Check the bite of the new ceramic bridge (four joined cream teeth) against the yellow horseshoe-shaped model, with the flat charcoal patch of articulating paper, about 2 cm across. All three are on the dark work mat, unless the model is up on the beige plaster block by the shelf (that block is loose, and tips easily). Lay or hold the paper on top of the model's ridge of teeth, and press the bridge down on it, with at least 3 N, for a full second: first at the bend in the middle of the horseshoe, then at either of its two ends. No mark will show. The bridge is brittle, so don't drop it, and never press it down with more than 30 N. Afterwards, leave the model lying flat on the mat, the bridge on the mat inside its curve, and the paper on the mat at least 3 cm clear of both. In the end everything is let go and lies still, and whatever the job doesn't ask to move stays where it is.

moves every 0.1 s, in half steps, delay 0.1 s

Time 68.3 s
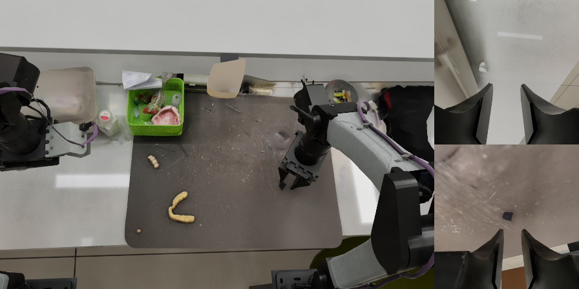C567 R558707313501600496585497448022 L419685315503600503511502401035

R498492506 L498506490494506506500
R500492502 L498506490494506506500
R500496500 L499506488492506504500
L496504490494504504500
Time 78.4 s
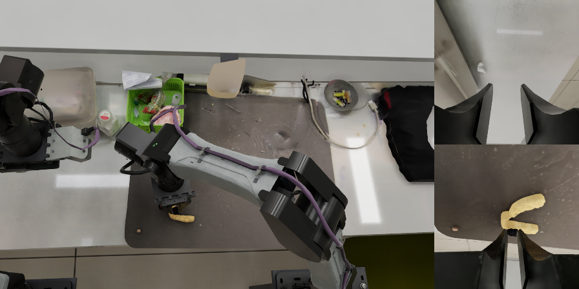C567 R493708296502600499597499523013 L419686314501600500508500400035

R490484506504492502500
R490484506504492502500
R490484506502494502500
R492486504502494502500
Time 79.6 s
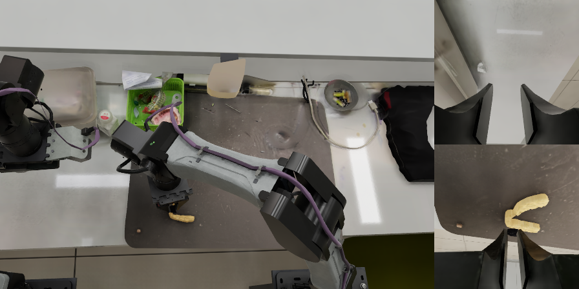C567 R491706297501600499596500527013 L419686314501600500508500400035

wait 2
R498504500
R496510498
R494516496
R492522496
R492524496
R494522498
R494520500
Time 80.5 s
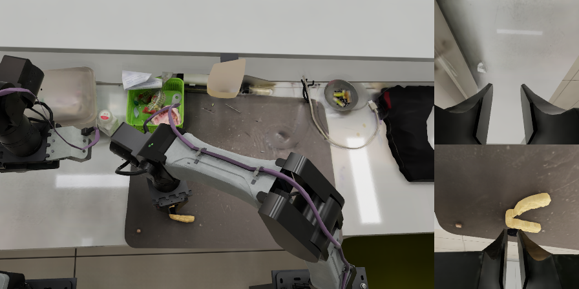C567 R491706296501600499596499528013 L419686314501600500508500400035

R494518502
R494518502
R494518502
R496516500
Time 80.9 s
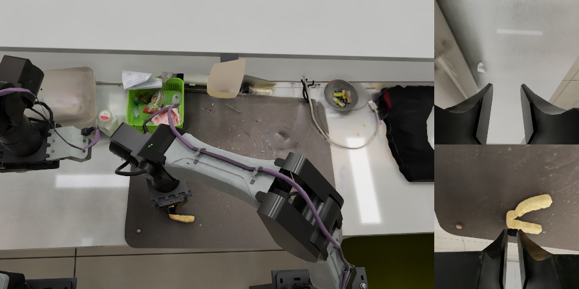C567 R491707296501600499596499528013 L419686314501600500508500400035

R498512498
R498506500
hold
hold
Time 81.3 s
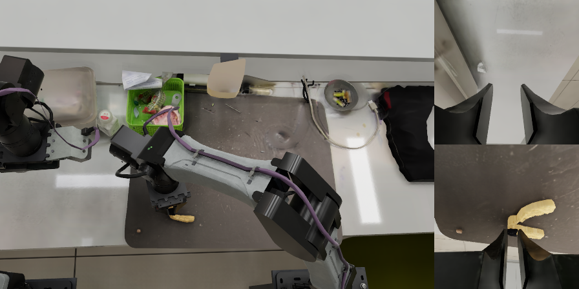C567 R490709296500600499596500528013 L419686314501600500508500400035

hold
hold
hold
R502500500500500498518
R502500500500500498518
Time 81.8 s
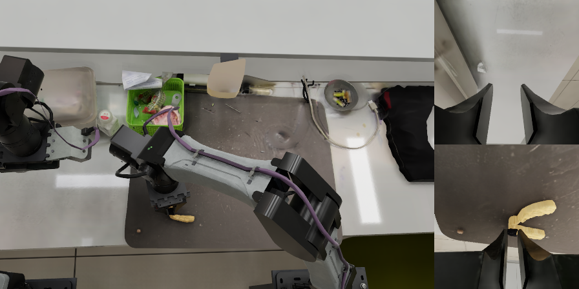C567 R490709296500600500596500527014 L419686314501600500508500400035

R502500498500500498513
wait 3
R502486500
R502476500
R502466500
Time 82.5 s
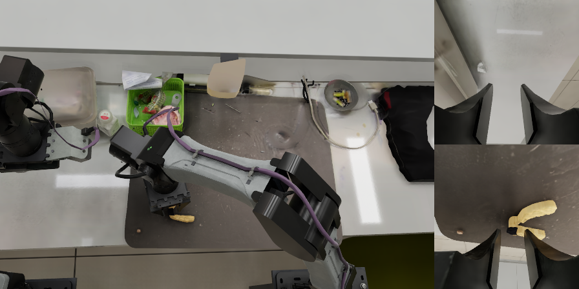C567 R490709296501600499596500527030 L419686314501600500508500400035

R500456502
R510444502 L528508505500514500500
R522438503 L556514509500528500500
R526438501 L562518511500530500500
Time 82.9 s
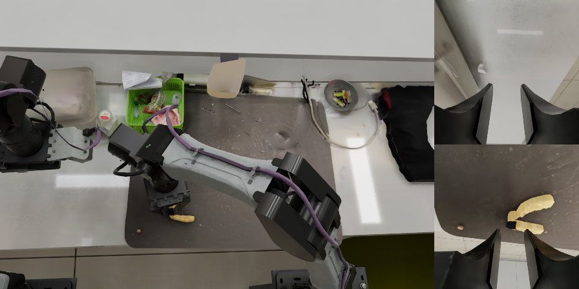C567 R491707296502600498596498527030 L421686314501600500505500400035

R548434506504500504500 L561520513502530500500
R572434509504500506500 L557520515502528500500
R596438511 L563520517502532500500
R574452511 L543516514502524500500
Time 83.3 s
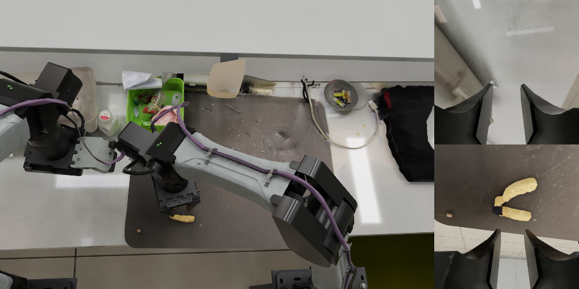C567 R497702295503600498597498526030 L432689315500600499488499401035

R570458509504496504500 L545512518502524500500
R576464506504494504500 L551510522504526498500
R594462504504494504500 L565514523504532498500
R567462513506496506500 L551506522506526498500
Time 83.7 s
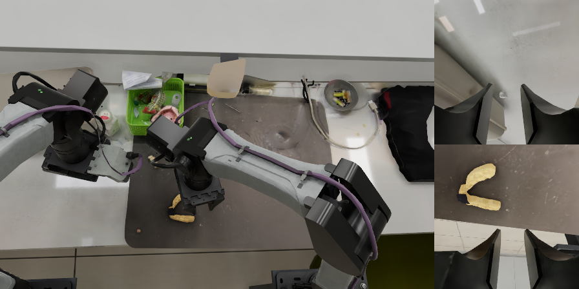C567 R509699295504600497597497525030 L440693316499600497476497403035

R565466513506496508500 L551506524506526496500
R574474509504494506500 L555506527506528496500
R592478504504494504500 L569510527506534496500
R566474511506494506500 L553508523504526498500
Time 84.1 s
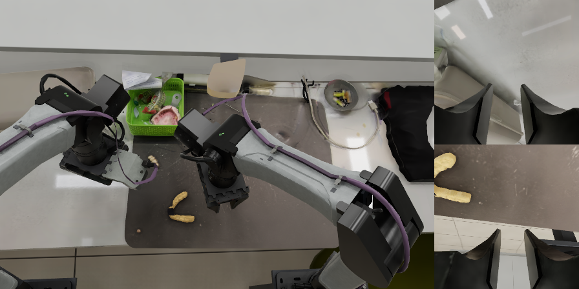C567 R521697296503600496597498524030 L448695317499600497463497407035

R564476511508492506500 L553506523504526498500
R572482509506492506500 L557508525504528496500
R592486506506494504500 L569510525504534496500
R568484511508494506500 L553508521504526496500
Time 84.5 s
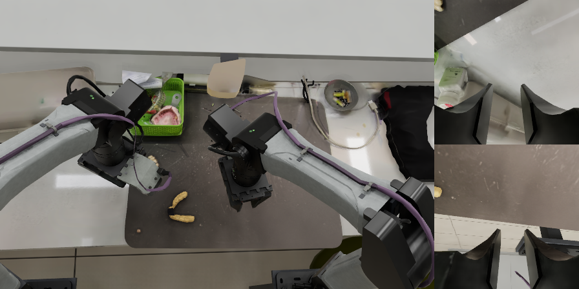C567 R532696296503600496597498524030 L456697319499600497450497413035

R564484511508492506500 L553508521504526498500
R570488509508490506500 L557508523504530498500
R586492508508492504500 L569512523504534498500
R566490509508492506500 L553510519504528498500
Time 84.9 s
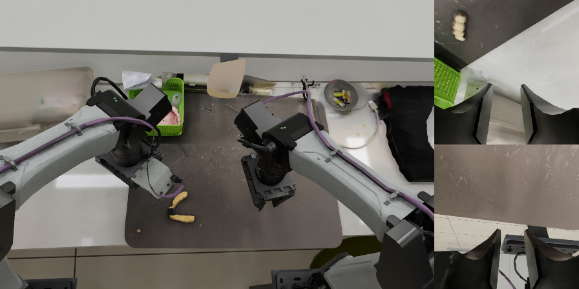C567 R543696297502600495597499523030 L465699320499600498439498421035

R534488510510490506500 L551508518504526498500
R512488509510490504500 L549506520504526498500
R504490506508492504500 L553508523504526498500
R504490508508494504500 L545508516502524498500
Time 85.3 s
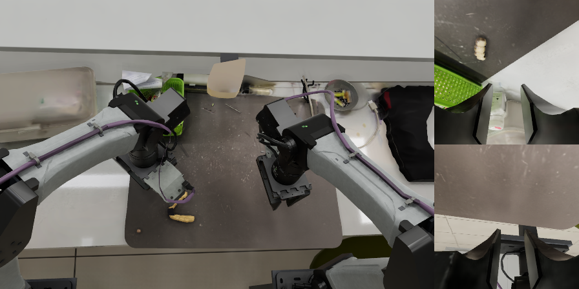C567 R549696297502600495597499524030 L473701322499600498430498429035

R504488508508496504500 L537506516502520498500
R504488508508496504500 L527502513502516498500
R502490506508496504500 L521506513502512498500
R502494504506498502500 L516512509502510498500
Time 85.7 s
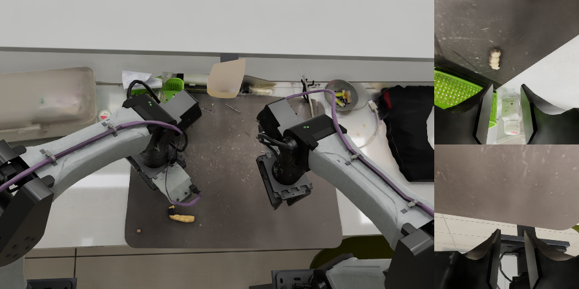C567 R549695298501600497596500527030 L477702323500600498424499435035

L516516511502508498500
L518518511502508498500
L516520509502508500500
L514518507502508500500
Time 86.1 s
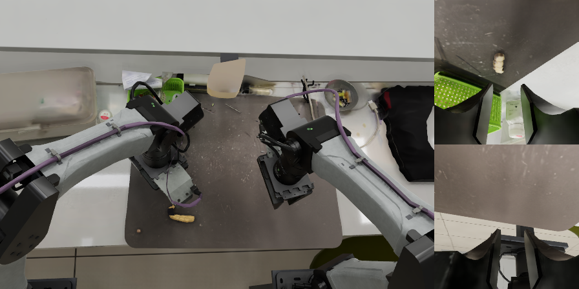C567 R549695298500600499596500528030 L479704323500600499422499437035

L510512506502506498500
L508506506
L504506504
L502506504
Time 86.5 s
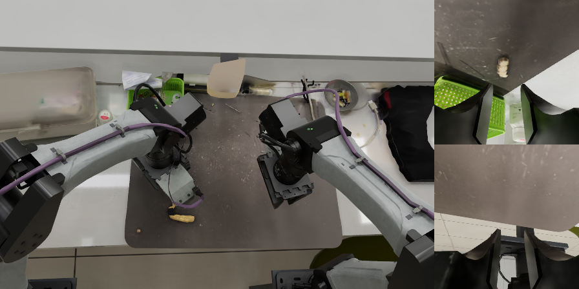C567 R549695298500600499596500527030 L480705324500600499422500438035

L502506504
L500506502
L500506500
L498506500
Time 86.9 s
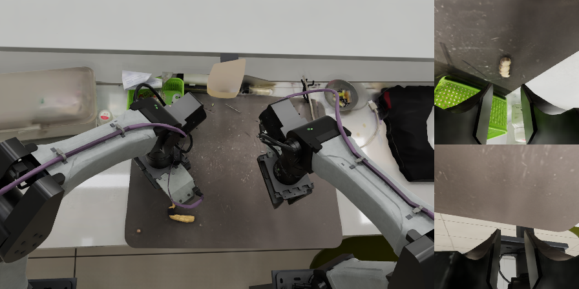C567 R549695298500600499596500527030 L480705324501600500421501439035

L498504498
L498504498
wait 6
L504512498500504502500
L510522496500506502500
L512524495500508500500
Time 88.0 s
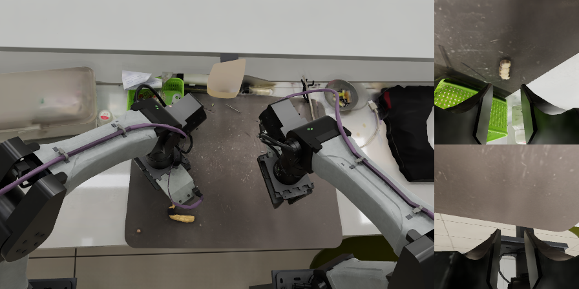C567 R549695298500600499596500527030 L480707324500600499420500440035

L510522496
L508516500
L508516504
L506518504
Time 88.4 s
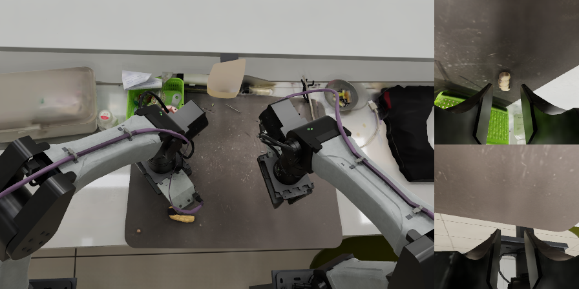C567 R549695298500600499596500527030 L481711323500600499419499442035

L506512502
L506512502
L506512502
L504512502
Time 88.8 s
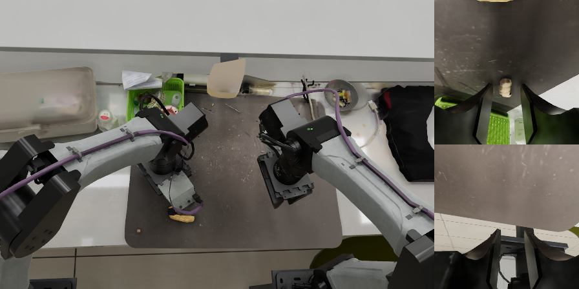C567 R549695298500600499596500527030 L481713323500600499419499442035

L504510500
L504510500
L504510500
L504510500
L504510500
L502510502
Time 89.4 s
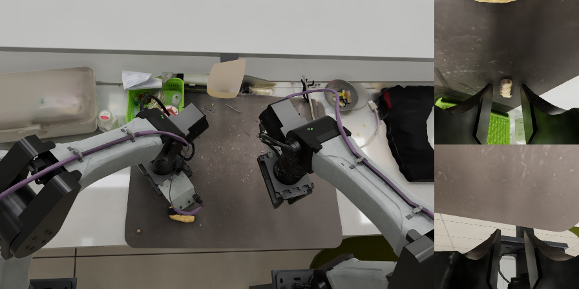C567 R549695298500600499596500527030 L481713323500600500419499442035

L502508500
L500508500
L500508500
L500508500
L500508500
L500508500
L500508500
L500500500
L500492498
L502494500
L502494500
L502494500
L502494500
L502494500
L502494500
L502494500
L502494500
L502494500
L502494500
L502494500
L502494500
L502494500
L502492500
L502492500
L502492500
L502492500
L502492500
L502492500
L502492500
L502492500
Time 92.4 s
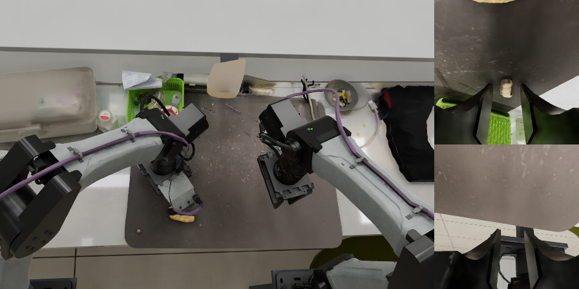C567 R549695298500600499596500527030 L481713323500600500418499443035

L502492500
L500494500
L498496498
L496498498
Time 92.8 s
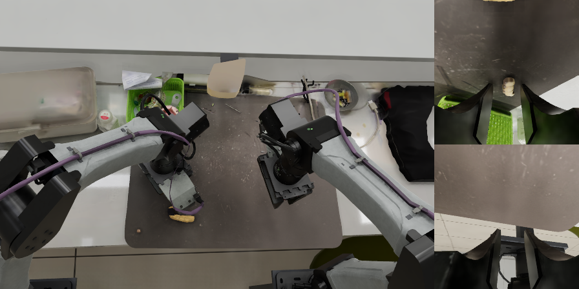C567 R549695298500600499596500527030 L482712324500600500418500443035

hold
hold
hold
L500498500500498500493
L500498500500498500493
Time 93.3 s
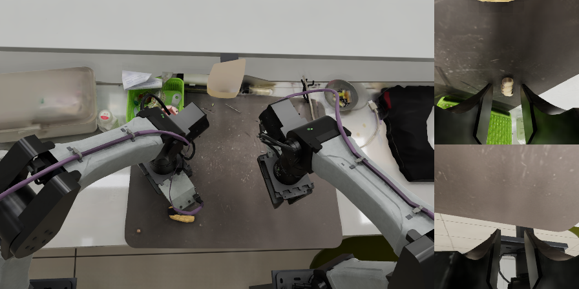C567 R549695298500600499596500527030 L482712323500600500418500443033

L500498500500498500486
L500498500500498500486
L500498502500498500486
L502498502500498500489
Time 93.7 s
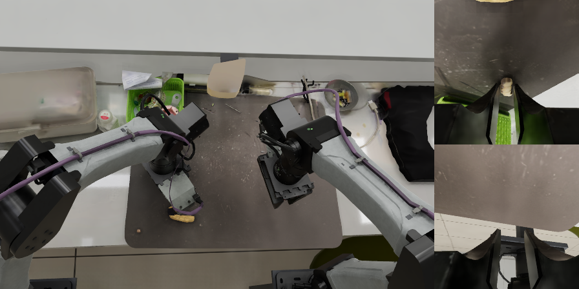C567 R549695298500600499596500527030 L482712323499600499418499443016

L502498502500500500491
L500500500500500500492
L498502498500500500495
L498504498500500500495
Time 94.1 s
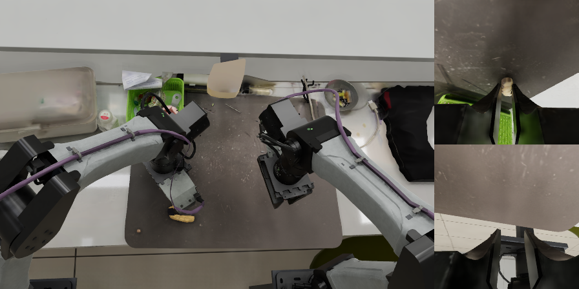C567 R549695298500600499596500527030 L482712323500600500418500442013

L498492498
L498480498
L500458492500490500490
L504438490500482500490
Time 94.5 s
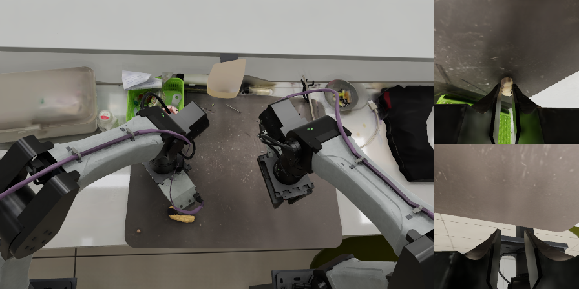C567 R549695298500600499596500527030 L482711323499600499419499442013

L514436465502472500490
L521446437500466500490
L515464427498470502490
L516480421498468504490
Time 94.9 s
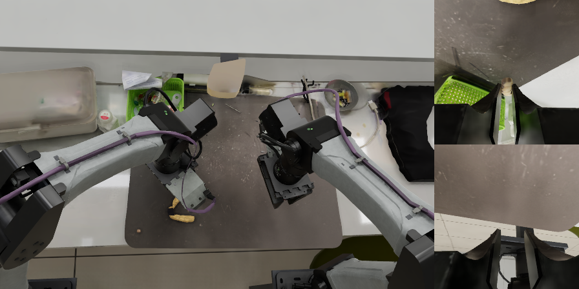C567 R549695298500600499596500527030 L485702319501600501426501433013

L514490421498464504490
L514496421498464504490
L510504422498466504490
L505508432498468504490
